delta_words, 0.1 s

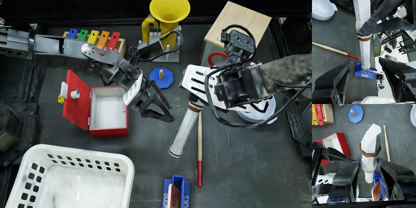R 93 533 284, -22 90 39, 92 32 -22, 31. L 26 559 261, 81 48 -35, 6 -65 -76, 55. Camera 770, 0 89 45, 100 1 0

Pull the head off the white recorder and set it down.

R right 0 close 31 L right 8 down 5 near 4 tipnear 1 close 11
